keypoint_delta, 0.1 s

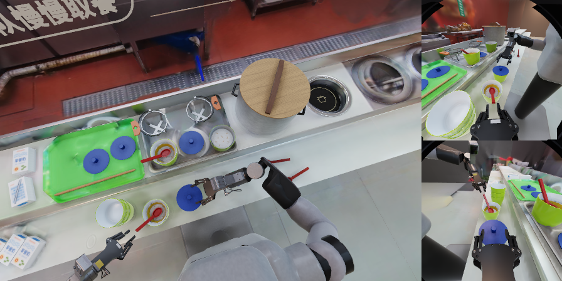R -57 833 70, -88 38 -29, -32 -1 95, 60. L -306 823 -85, 57 50 65, 75 1 -67, 24. Camera 845, 0 94 34, 100 0 0

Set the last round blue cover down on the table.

R490508496495500518507501480 L500500500500500500500500500
